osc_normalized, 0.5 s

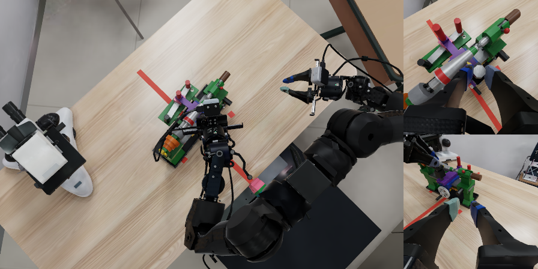R 212 -227 217, 77 60 -24, 61 -79 -1, 17. L 308 -20 189, 61 -44 -66, -60 -80 -2, 17. Camera 67 239 1402, 17 -16 -97, -69 -72 0

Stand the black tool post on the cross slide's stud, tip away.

[0.000, 0.000, 0.000, 0.000, 0.000, 0.000, 0.64, -0.004, -0.012, 0.002, -0.043, -0.010, 0.000, 0.98]
